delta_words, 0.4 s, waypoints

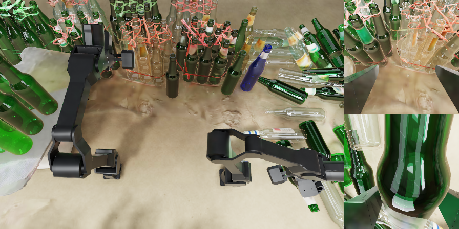R 469 765 180, 40 89 22, -88 44 -16, 61. L -208 572 540, 3 67 75, 100 0 -3, 85. Camera 853, 2 88 47, 100 -2 0

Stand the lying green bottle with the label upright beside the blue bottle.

R left 7 up 42 away 2 tipnear 7 ccw 2 tipright 27 close 23 L right 0
